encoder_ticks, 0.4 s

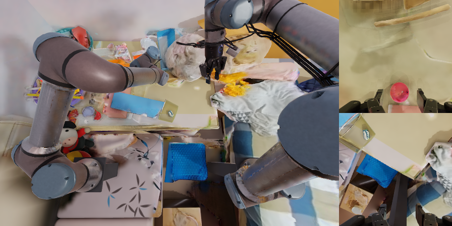R joints 103 -69 84 -73 -93 -198, 438 -201 378, -52 -18 -84, 49 -86 -12, 50. L joints 55 -33 82 -123 -70 -127, 660 236 37, 0 44 -90, -100 0 0, 57. Camera 73 16 942, 32 -1 -95, 0 -100 1
3218,1268,3003,1216,986,-200,50,2674,1672,2976,650,1256,600,57

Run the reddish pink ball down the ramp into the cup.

3218,1268,3003,1216,986,-200,50,2678,1686,2977,635,1256,600,17
